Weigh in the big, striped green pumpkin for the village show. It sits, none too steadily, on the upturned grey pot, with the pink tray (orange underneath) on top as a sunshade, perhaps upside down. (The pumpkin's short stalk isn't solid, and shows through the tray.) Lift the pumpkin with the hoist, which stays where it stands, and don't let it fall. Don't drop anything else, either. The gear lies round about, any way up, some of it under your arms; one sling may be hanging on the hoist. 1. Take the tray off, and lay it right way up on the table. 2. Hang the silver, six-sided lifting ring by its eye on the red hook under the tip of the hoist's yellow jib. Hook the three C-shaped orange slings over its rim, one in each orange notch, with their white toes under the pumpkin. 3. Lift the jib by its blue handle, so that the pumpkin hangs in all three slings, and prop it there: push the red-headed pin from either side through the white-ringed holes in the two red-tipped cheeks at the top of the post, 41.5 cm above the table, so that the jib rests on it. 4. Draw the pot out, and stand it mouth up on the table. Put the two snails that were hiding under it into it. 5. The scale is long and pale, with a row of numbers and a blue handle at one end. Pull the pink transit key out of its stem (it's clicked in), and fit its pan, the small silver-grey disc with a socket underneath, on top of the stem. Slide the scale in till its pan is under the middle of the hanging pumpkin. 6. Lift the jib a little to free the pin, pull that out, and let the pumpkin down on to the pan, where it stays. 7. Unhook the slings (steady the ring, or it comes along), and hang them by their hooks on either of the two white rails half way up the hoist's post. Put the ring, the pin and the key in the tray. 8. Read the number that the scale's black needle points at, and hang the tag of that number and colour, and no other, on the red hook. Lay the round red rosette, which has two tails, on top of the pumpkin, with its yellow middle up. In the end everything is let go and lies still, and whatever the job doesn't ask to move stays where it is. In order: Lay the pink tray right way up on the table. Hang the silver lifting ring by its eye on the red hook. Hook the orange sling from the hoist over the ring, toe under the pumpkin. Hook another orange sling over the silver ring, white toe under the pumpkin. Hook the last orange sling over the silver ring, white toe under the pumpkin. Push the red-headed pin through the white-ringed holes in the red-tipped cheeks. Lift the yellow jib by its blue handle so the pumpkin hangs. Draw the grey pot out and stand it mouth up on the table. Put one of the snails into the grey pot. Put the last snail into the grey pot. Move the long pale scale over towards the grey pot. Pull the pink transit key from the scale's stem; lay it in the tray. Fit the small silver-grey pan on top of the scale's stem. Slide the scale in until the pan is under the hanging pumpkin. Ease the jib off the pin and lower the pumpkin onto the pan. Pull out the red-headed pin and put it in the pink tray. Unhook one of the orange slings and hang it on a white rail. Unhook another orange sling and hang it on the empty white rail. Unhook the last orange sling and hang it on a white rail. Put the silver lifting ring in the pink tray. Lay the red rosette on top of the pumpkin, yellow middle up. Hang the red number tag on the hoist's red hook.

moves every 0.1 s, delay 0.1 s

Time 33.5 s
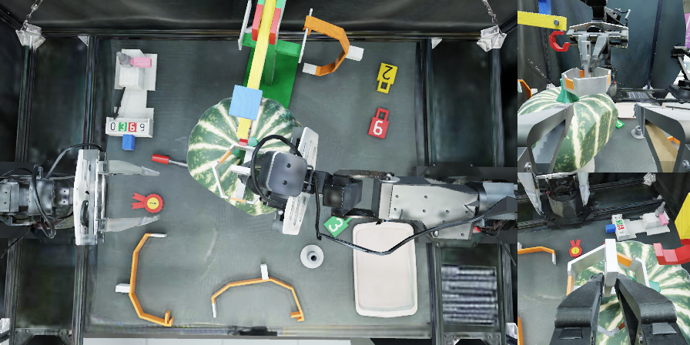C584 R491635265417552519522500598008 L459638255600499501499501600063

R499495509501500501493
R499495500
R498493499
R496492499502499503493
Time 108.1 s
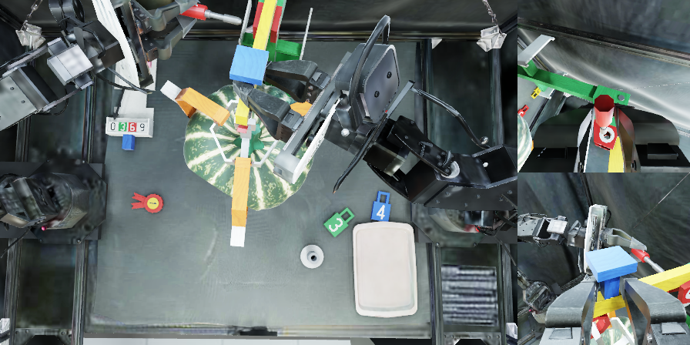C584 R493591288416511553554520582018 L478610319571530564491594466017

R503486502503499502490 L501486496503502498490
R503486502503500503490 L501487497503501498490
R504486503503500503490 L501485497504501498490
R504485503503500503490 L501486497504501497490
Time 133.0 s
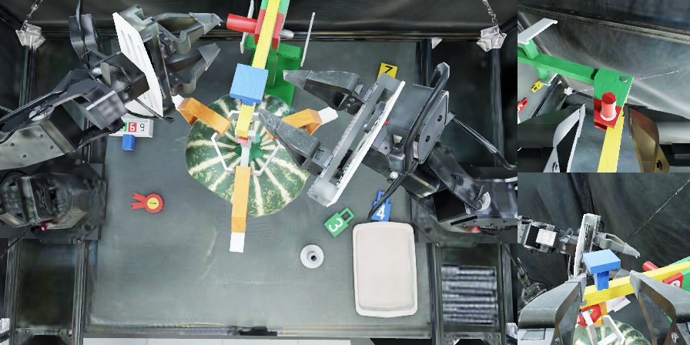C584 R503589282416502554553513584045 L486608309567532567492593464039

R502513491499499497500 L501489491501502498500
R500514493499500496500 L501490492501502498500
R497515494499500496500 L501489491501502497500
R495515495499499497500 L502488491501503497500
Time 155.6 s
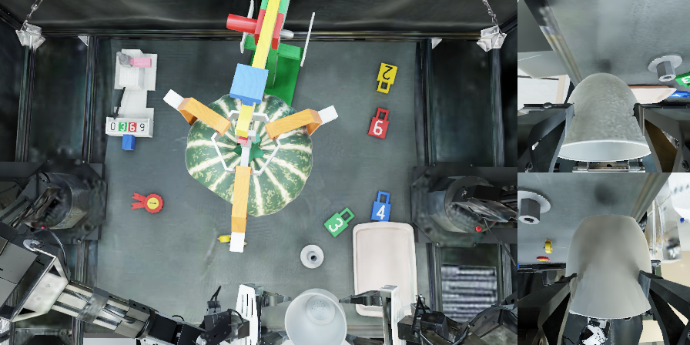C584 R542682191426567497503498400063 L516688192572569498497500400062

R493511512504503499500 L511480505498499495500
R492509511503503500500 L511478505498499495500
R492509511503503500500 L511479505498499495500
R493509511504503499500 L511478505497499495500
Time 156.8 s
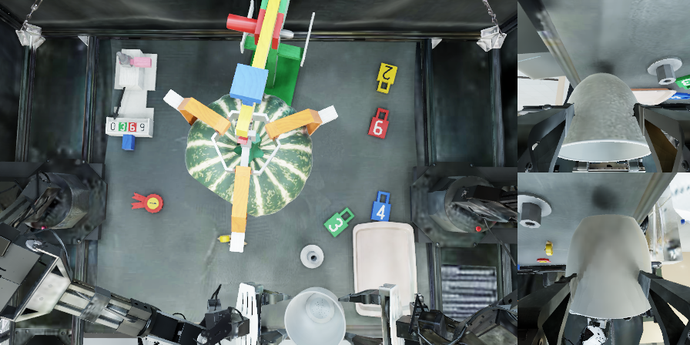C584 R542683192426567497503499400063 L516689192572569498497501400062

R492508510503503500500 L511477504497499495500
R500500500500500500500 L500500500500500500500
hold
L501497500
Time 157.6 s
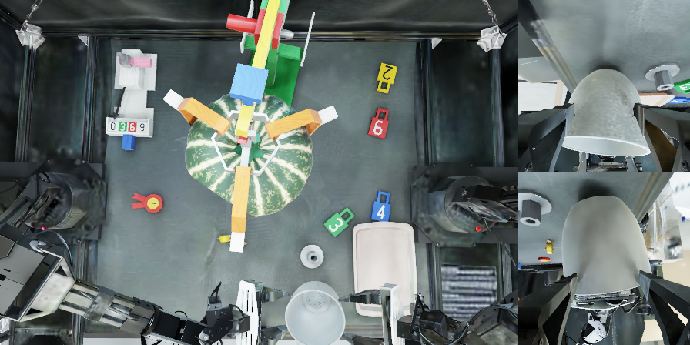C584 R542682192425567497502498400063 L516692193571570499497502400062

R499507502 L505480498497500496500
R497508504503501499500 L508472499496499495500
R497508504503501499500 L507473499497499495500
R496510506503501499500 L509467500496499494500
R495510507504501499500 L512462500496499493500
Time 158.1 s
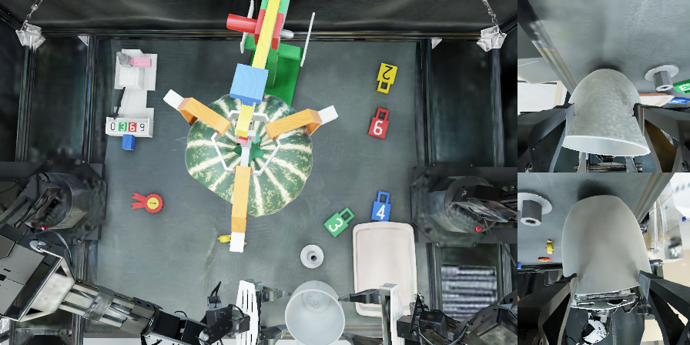C584 R542683192425567497502498400063 L516692193571571500497502400062

R495510508504502499500 L511463501496499493500
R494510509504502499500 L513459502495499492500
R494510510504502499500 L514455502495499491500
R493510510504502499500 L515454503495498491500
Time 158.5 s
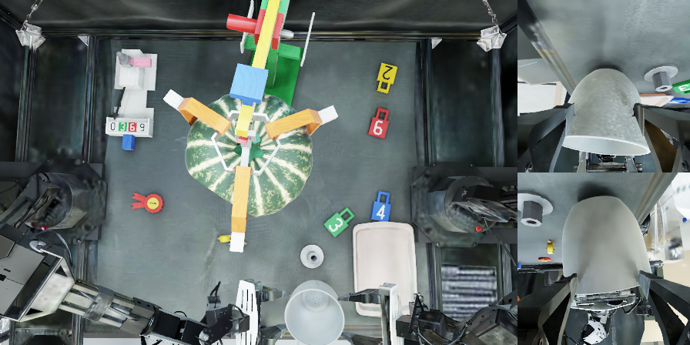C584 R542683192426567498502499400063 L516692193570571500497503400062

R493509509503502499500 L515455503495499491500
R494508508503502499500 L515455502495499491500
R494507508503502499500 L514458502495499492500
R494507508503502499500 L513460501495499492500
R494507507503502499500 L513462502495499492500
R494507508503502499500 L513461501495499492500
R494507508503502499500 L513461502495499492500
R494507508502502500500 L513461501496499492500
R493507508502502500500 L513462501496499492500
R494506507503502500500 L513461501495499492500
R494507508503502499500 L513461501496499492500
R494508508503502499500 L513461502496499492500
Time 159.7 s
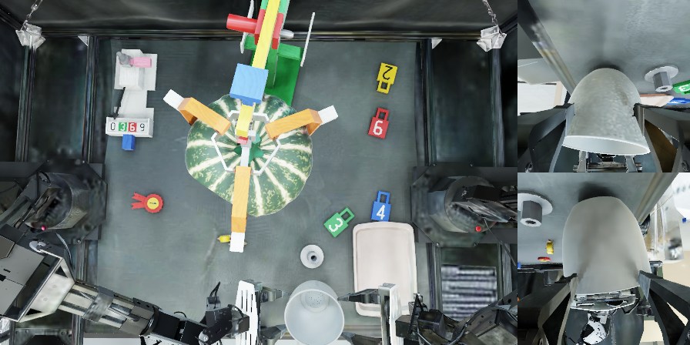C584 R542683192425567498502499400063 L515692193570571500497502400062

R494507509503502499500 L513461502496499492500
R494507508503502499500 L513461502496499492500
R494507509503502499500 L513461502496499492500
R493507508502502499500 L513461502496499492500
R494507509503502499500 L513461502495499492500
R494507508502502499500 L513461502496499492500
R500500500500500500500 L500500500500500500500
hold
L501497500
R500503501 L501492497
R500504500 L501491497
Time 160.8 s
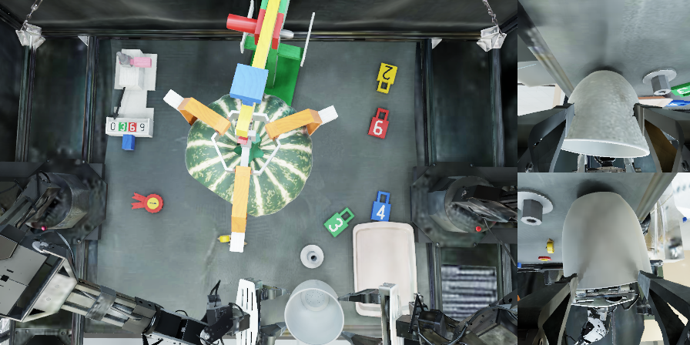C584 R541683192425566498502499400063 L515694194570572501498503400062

R500503500 L501490497
R500503501 L501490497
R500507501 L500495497
R501511501 L500500498499500500500
R501514502 L499501498
R502516503503500498500 L500497497
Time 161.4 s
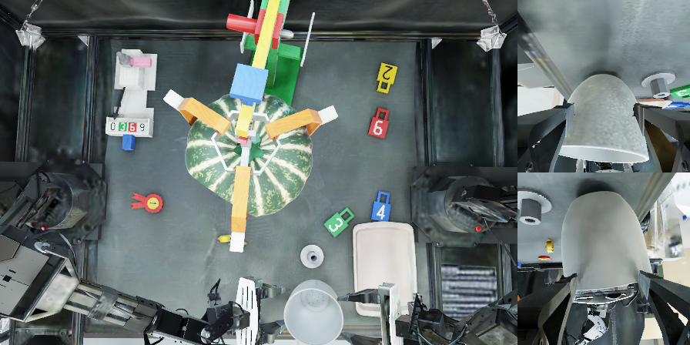C584 R541683192425566497502498400063 L515696194570572501498504400062

R502516502503500498500 L500494494
R502515503 L500494494
R502516503 L500493493498501498500
R502515503 L500493493498501498500
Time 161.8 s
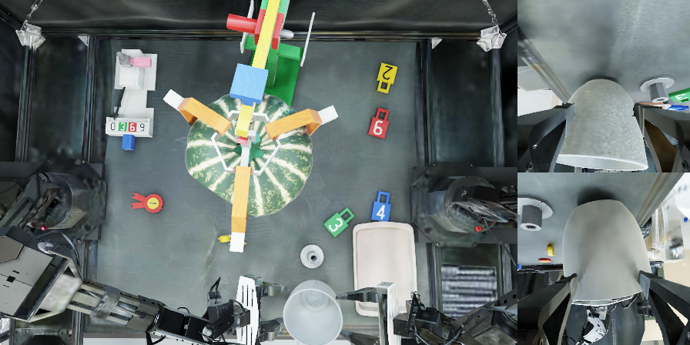C584 R541685192425566498501499400063 L515697195569573502498505400062

R502516503 L500494493498501498500
R502515502 L501493494498500498500
R502513503 L501492493498500498500
R502511503 L501491494498500498500
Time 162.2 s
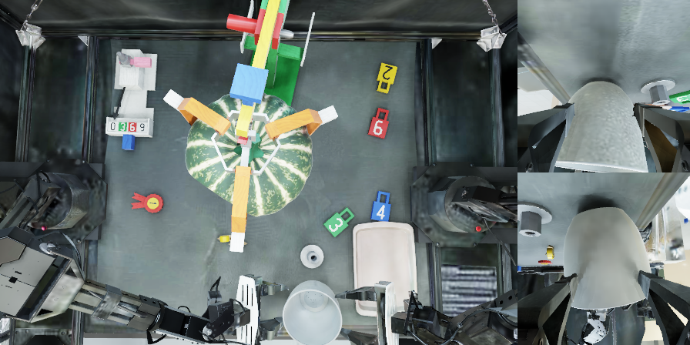C584 R541688192425566498501499400063 L515699195569573502498505400062

R509509503 L494486493497501497500
R515507502501499499500 L488481491497501496500
R522505501 L482478490497501497500
R526501500 L479473488497502496500
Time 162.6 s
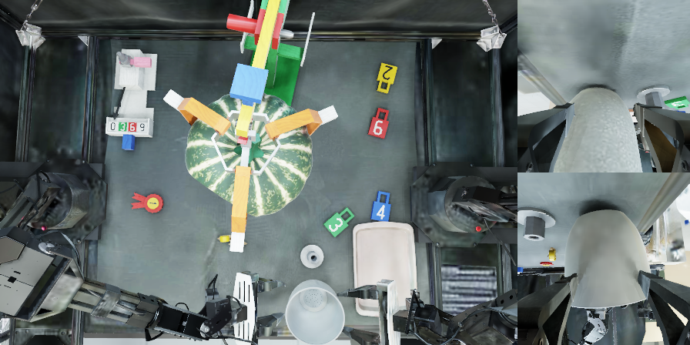C584 R543689193425566498501499400063 L513700197568573503499505400062

R530488499 L472464487497502497500
R533478498 L467457488497502497500
R532475498 L468455489497502497500
R530477498 L471458489497502497500
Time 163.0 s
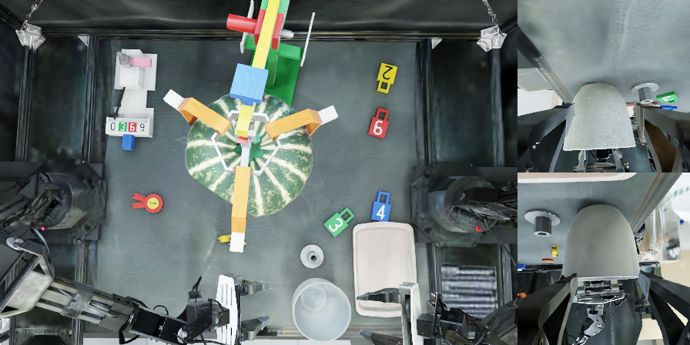C584 R553683192425566498502499400063 L504693197569572503499505400062

R518486498 L481469490498502497500
R509495498 L490478490498502497500
R502500498 L496484491498502498500
R502502498 L497485491497502498500
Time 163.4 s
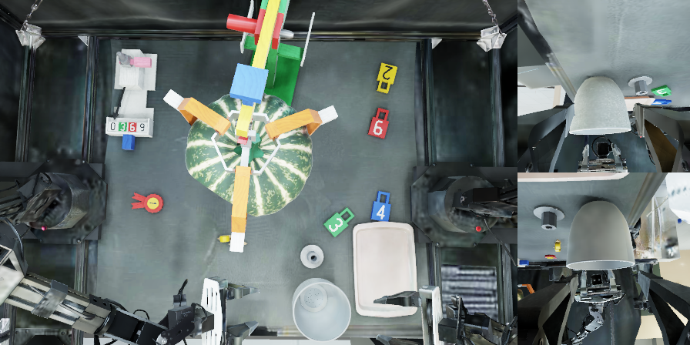C584 R559678192425566498502499400063 L498688196569572503499505400062

R501502497 L497485491497501498500
R501502498 L498484490497501497500
R501501498 L498484490497502497500
R502502497 L498484490497502497500
R502502497 L498485490497502497500
R501502498 L498485490497502497500
R501502498 L498484490497501497500
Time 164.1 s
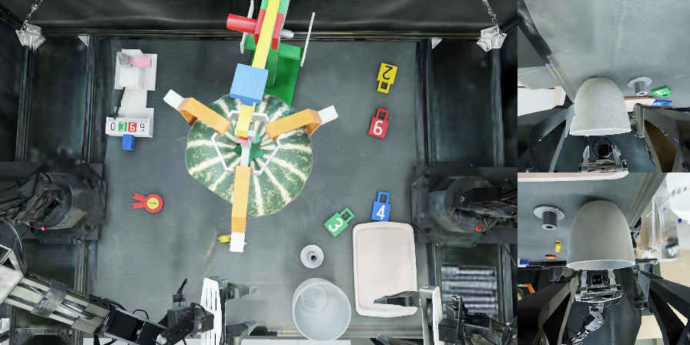C584 R559678192425566498502499400063 L498688196569572503499505400062

R502502497 L498485490497501497500
R502502497 L498484490497502497500
R502502497 L498484490497502497500
R501502498 L499484490497501498500
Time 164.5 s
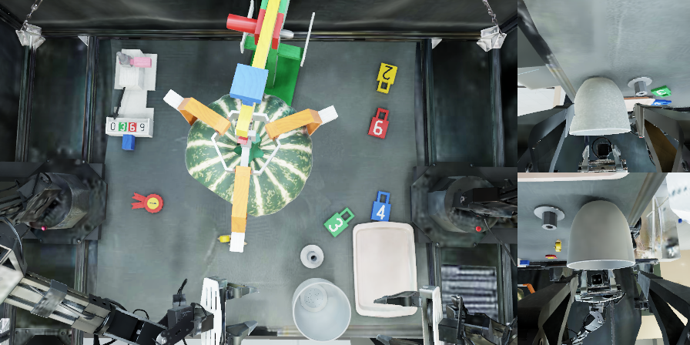C584 R559678192425566498501499400063 L498688197569572503499505400062

R501501498 L498484490497502498500
R500501499 L498484489497502497500
R500501500500500500500 L499483489497502497500
L499483490497502497500
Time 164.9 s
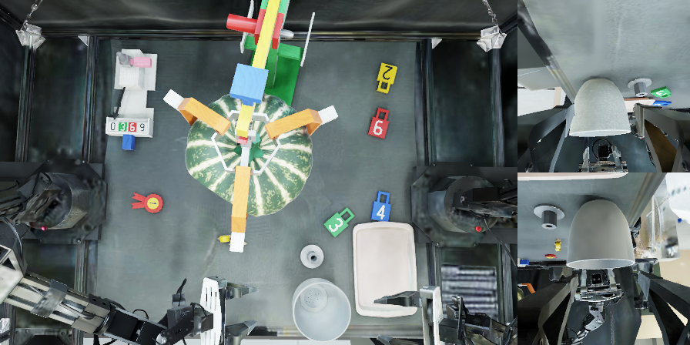C584 R559677192425566498502499400063 L498688197569573503499505400062

R500503500 L499483490497501497500
R500503500 L499483489497502497500
R500503499 L499483489497502497500
R500503500 L499483489497502497500
R500504500 L499483490497501497500
R501504500 L499484490497501497500
R501503500 L499483489497502497500
R501504500 L499484490497502497500
R501504500 L499484490497501497500
R501504500 L499483489497501497500
R500503500 L499483489497502497500
R501504500 L499484489497502497500
R500503500 L500483489497502497500
R500503500 L499483489497502497500
R500504500 L500500500500500500500
R500503500
R500503500
R500503500 L500495496
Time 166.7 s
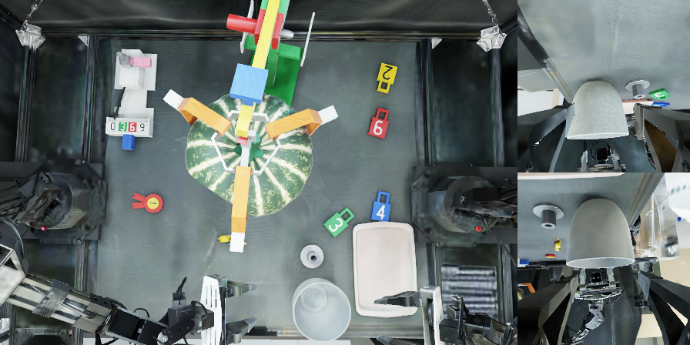C584 R558677192425566498502498400063 L498689198568573504499506400062

R500503500 L499494494
R501503501 L500496497
R501503501 L500498500500500500500
R500504500 L500499500
R501504500
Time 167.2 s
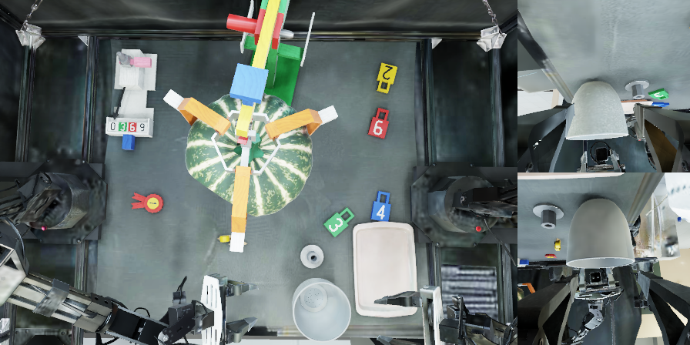C584 R558677192425566498502498400063 L498689198568573504499506400062

R500503500
R500503500
R501504500
R500503500
R500503501
R501503500
R500503500
R500503500
R501504500
R500503500
R500503501
R500503500
R500503500
R500503500
R500503500
R500503501
R500503500
R500503500
R500503501
R501504500
R496502508511494500500 L491480496506508498500
R492501515520489501500 L482461491511515495500
R485495522528484503493 L470452498519522494500
R481489523532481504493 L462454505525526495500
R478485522535481504491 L461457515530526495500
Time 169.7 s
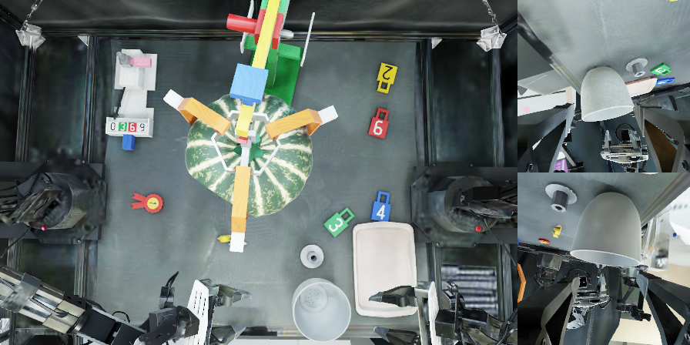C584 R555675197423564501517523404058 L492677197572569502479524405062

R477484521536481504495 L462460519532526495500
R474485518537481503492 L464463519532526495500
R472486515537482502494 L466465520532526495500
R469488513537482501490 L468468520533526494500
